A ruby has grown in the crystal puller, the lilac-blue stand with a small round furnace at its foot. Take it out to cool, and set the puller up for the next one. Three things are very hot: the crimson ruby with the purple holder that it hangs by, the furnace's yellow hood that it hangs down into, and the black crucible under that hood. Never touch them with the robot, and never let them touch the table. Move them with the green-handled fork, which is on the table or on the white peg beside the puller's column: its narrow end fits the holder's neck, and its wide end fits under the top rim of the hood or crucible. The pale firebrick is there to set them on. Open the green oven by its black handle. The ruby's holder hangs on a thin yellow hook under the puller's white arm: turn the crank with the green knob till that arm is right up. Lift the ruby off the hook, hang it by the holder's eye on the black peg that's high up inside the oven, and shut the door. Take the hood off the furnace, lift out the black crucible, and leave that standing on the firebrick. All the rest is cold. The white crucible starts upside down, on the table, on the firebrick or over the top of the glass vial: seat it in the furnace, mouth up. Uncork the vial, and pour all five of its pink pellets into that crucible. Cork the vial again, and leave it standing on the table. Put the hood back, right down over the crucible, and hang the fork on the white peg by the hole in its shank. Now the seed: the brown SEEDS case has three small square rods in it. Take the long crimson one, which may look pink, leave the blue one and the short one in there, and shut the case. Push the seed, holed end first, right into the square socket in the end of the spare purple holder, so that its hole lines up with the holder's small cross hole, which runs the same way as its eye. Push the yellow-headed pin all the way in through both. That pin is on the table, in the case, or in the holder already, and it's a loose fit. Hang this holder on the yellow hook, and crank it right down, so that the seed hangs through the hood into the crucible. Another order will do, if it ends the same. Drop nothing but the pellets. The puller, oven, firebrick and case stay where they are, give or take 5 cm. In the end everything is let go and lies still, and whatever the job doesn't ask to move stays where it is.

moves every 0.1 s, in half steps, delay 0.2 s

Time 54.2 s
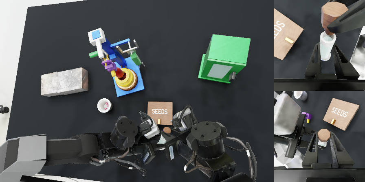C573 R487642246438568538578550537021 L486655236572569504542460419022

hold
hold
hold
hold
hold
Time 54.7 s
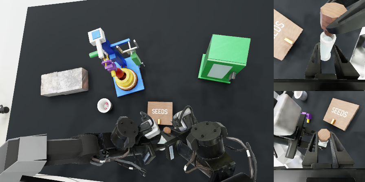C573 R487642246438568538578550537021 L486655236572569503542460418022

R499504497
R500506494502502501490
R499510491
R495512490
R496508492
R496508492
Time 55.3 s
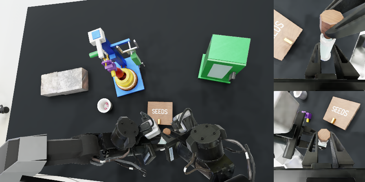C573 R487644244437568539578550538021 L486655236572569503542460418022

R496510492
R498508495
R498508495
R498508495
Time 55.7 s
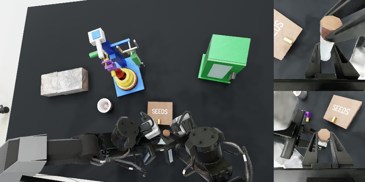C573 R486645243437567539578550538021 L486656236572570503542460418022

R498506495
R499502497
hold
hold
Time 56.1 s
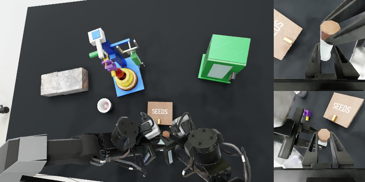C573 R486646242437567539578550538021 L486656236572570503542460418022

R500500500498500499524
R500500500498500499524 L499500502
R503496499500500500519
R504490499
R515480495
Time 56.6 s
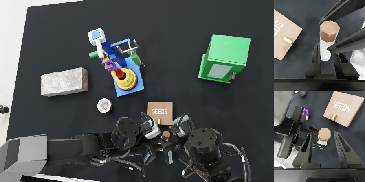C573 R486647242437568538578550538042 L486656236572570503542460418022

R524470494504500499500
R544468507508510495500 L508502503506504496490
R559470519508518490500 L516506502510508491490
R575480546511528483500 L538518501521516482490
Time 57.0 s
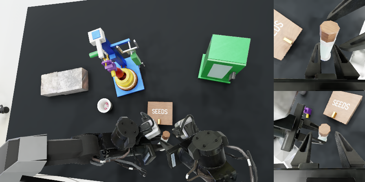C573 R489644241438569538578550537044 L487655236572569503541461418022

R586488569515536476500 L554530498530526477490
R592496580515542471500 L563538497535530474490
R593498583513544471500 L566540499538530471490
R590500580512542472500 L561538501531526473490
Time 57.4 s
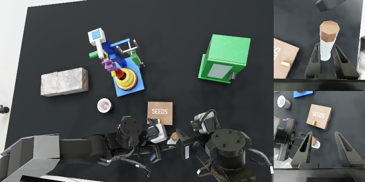C573 R504641250457572555590536524044 L496655237583555503522473406022

R587502578513540475500 L553536500527522478490
R580504572511536476500 L540530502521516484490
R576504566511534476500 L530524500515512488490
R563502555509528480500 L517518500508508495490
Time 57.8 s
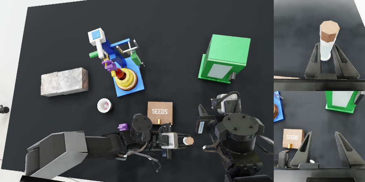C573 R521640266489571570599516499044 L508660236593538498500493400022

R554504545506524483500 L510510502505504498490
R540502536504518489500 L506506502
R530502528503514492500 L502504501
R521502518502508494500 L497504501
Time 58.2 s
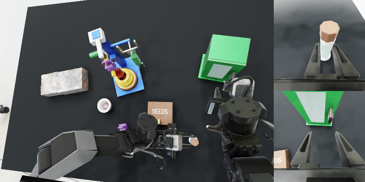C573 R533640276512566574598503481044 L511662236594533495495500400022

R515500512501506496500 L498504499
R511500506 L498506499
R506498502 L498506499
R504498501 L498504499
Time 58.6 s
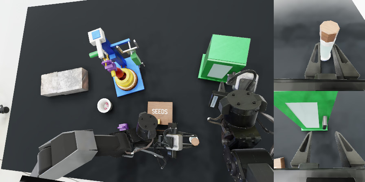C573 R536641279518565574597501475044 L512662237594533495495500400022

R504498501
R504498501
R504498501
hold
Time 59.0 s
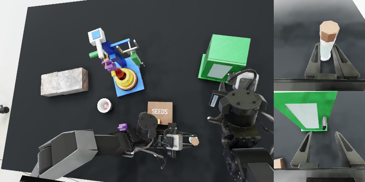C573 R537640279519565574597500475044 L512662237594534495495500400022

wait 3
L500508500
L498516499
L498516499
L500516500
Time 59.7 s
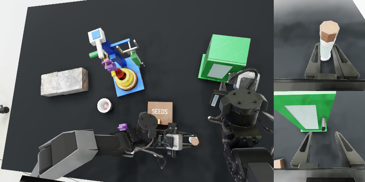C573 R537640279519565574597500475044 L511663237594533495494500400022

L500514500
L500516500500498500490
L499512502
L500510500
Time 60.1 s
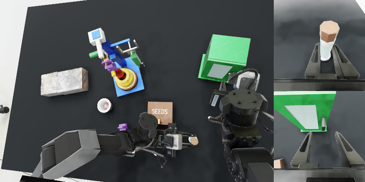C573 R537640279519565574597500475044 L511666237594534495495500400022

L501510503
L501506503
L499504502
L499504502
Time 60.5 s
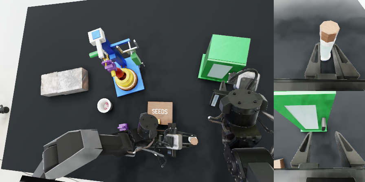C573 R537640279519565574597500475044 L511667236594534495495500400022

hold
hold
L500504500
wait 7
R500500500500500500490 L501502498497500501524
R500500500500500500490 L500502500498500499524
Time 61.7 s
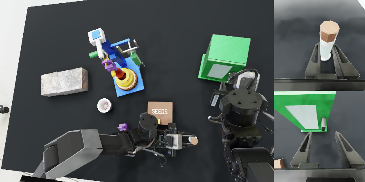C573 R537640279519565574597500475044 L511667237594533495495500400022

R500502500500500500494 L499502497500500500518
hold
L502492501
L502492501
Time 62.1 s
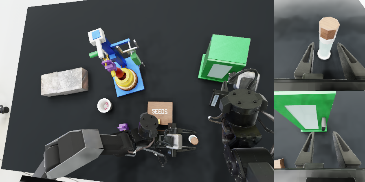C573 R537640279519565574597500475035 L511669236594534495495500400044

L502494501
R501502503 L497492503
R500504506500498500500 L494490504
R503514514 L481484506
R506520524 L468482506
R508524526 L449474511500492500500
R508526526 L436466517499484502500
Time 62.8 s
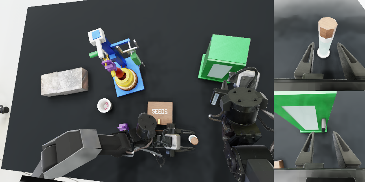C573 R538642281519565574597501475035 L509668236594534495495499400044

R505518517 L455470513499488502500
R503512510 L455464511499486502500
R501506509 L445460512499480504500
R502504511 L437458509499480504500
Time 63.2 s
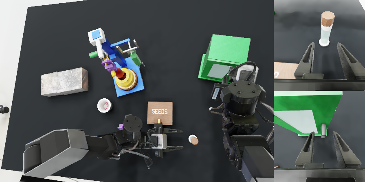C573 R539646285519565573597500474035 L499664238593536502503498400044

R502504507 L438450514499476502500
R501502504 L436450513499474504500
L435450508499476504500
L462462505500486500500
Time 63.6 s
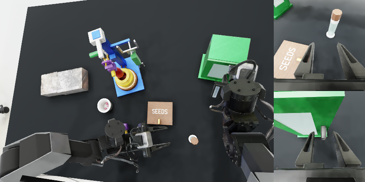C573 R539647286519565573597500474035 L487658241590540517520497402044

L459464507502486501500
L445466510499478504500
L435456510499476504500
L461460507500486500500
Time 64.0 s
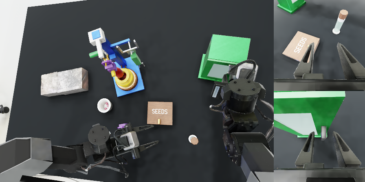C573 R539647286519565574597500475035 L477653243585544529533497406044

L459462507500486500500
L444466507498478506500
L436462507498478506500
L438454507499478504500
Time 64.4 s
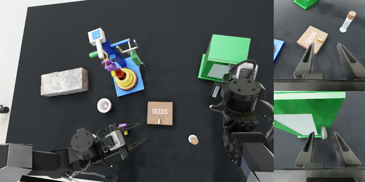C573 R539647286519565574597500475035 L467647245579547540546498411044

L442458509499478504500
L453462506499482502500
L462470505500486500500
L468476501499490502500
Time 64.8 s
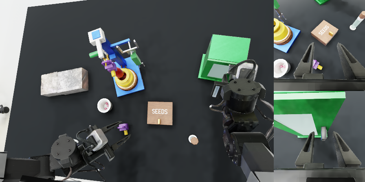C573 R539647286519565574597500475035 L455641247569551551560499420044

L472482501499492502500
L478482503500492500500
L487490500
L490492498498498499500
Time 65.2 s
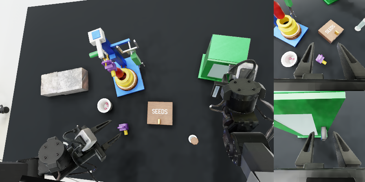C573 R539647286519565574597500475035 L449637248564552557566500425044

L488494498497496501500
L487490502
L487488502500496500500
L489490502
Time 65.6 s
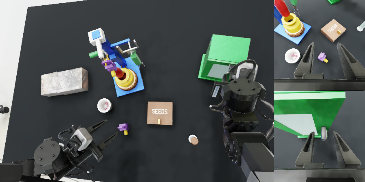C573 R539647286519565574597500475035 L447636248562553558569500427044

L491490501500496500500
L496494501
L499496497
hold
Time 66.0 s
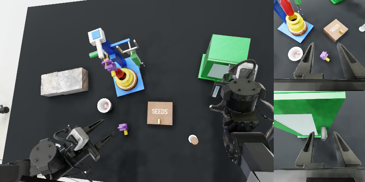C573 R539647286519565574597500475035 L445635249560553560571500429044

hold
hold
R500500500501500498464
R500500500501500498464
R498502499500500500480
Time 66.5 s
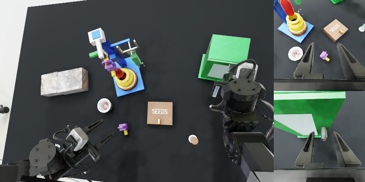C573 R539647286519565574597500475028 L445634249560553560571500429044

R498502499500500500492
R500502500500500500492
R500500500500500500491
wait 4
R493500489500514500491
R489500477500528500491
R480500472500540500491
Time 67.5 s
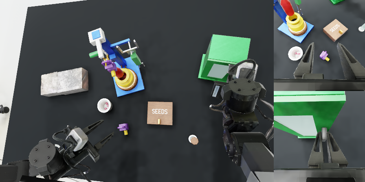C573 R539647286520564574596500473009 L444634248560553560571500429044

R473500469500546500491
R468500471500548500491
R467502473497548501491
R466502477497544501491
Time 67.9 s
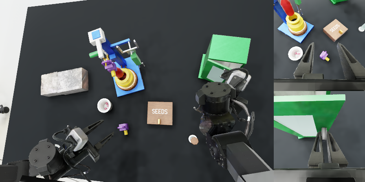C573 R536647280542564565583500445009 L444634248560553560571500429044

R466502483498540499491
R466502488498534499491
R469502491498530499491
R474502495498526499491
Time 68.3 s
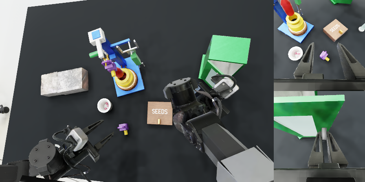C573 R531647275561564547560501420009 L444634248560553560571500429044

R477502498498522499491
R483502500498512499491
R488502504498506499491
R490502503
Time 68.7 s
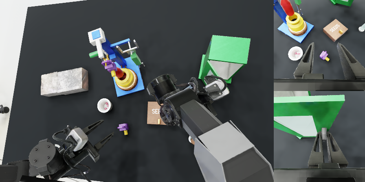C573 R527647273569564534544500410009 L444634248560553560571500429044

R493502502
R495502502
R495502502
R495502502
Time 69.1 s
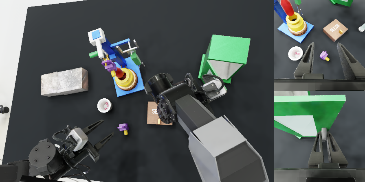C573 R526646274570563532542500409009 L444634248560553560571500429044

R495502502
R496502501
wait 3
R497500501499500502526
R497500501499500502526
R501500498500500500519
R507496498
R507496498
R505496498
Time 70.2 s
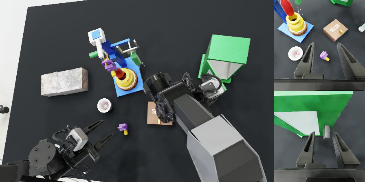C573 R525647274569564533542501409033 L444634248560553560571500429044

R503496497
R501496498
R499494497
R490478492
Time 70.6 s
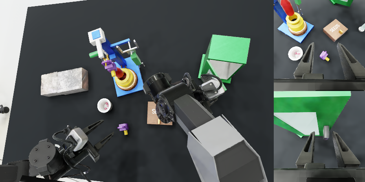C573 R525647274570564533542501409033 L444634248560553560571500429044

R481464489
R483440481500484500500
R493424472498472499500
R507412469501466503500
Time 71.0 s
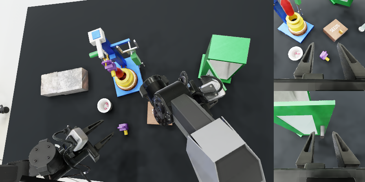C573 R524642272569564533543500410033 L444634248560553560571500429044

R511414474503460503500
R514432479506462506500
R515448482506464506500
R521464484504464506500
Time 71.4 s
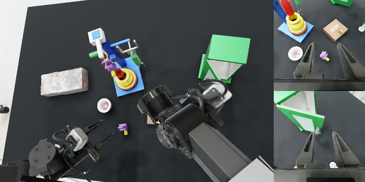C573 R524627267559564549566496425033 L444634248560553560571500429044

R524474487504464506500
R535486487505466504500
R538494488503464503500
R542506490504464501500
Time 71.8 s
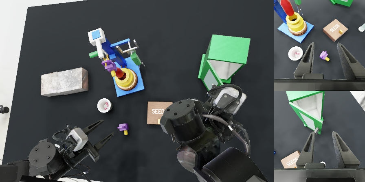C573 R526622265540566564586498448033 L444634248560553560571500429044

R546512491504466501500
R545520493503470499500
R546520496503472499500
R540528500499472497500
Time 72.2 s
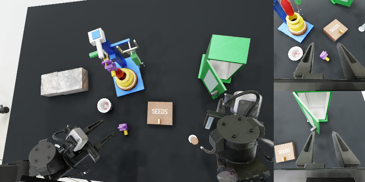C573 R531624265516566573598500478033 L444634248560553560571500429044

R543534505497472497500
R535536515499464497500
R537540522499462497500
R528544534496456499500
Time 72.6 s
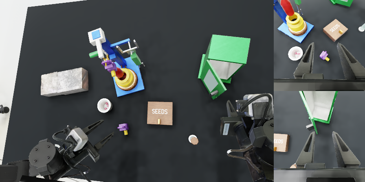C573 R535628265495565576600500507033 L444634248560553560571500429044

R520548545494448500500
R503552561493450502500
R494560570493456502500
R480550548495472502500
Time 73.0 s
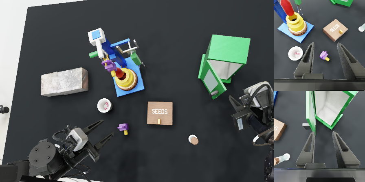C573 R537635272468566568590498544033 L444634248560553560571500429044

R472542524494488504500
R464516500497502501500
R462502486499510502500
R456494480502512501500
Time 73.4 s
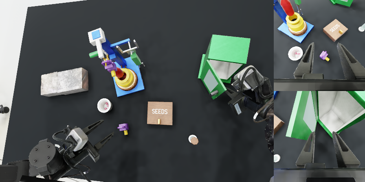C573 R534643280458567561582499558033 L444634248560553560571500429044

R455494484502516501500
R454496487502514501500
R455496488502512501500
R467496492501508503500
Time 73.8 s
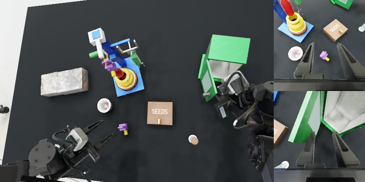C573 R527643278466568565588499547033 L444634248560553560571500429044

R476498496499504502500
R488500498
R492500499
hold
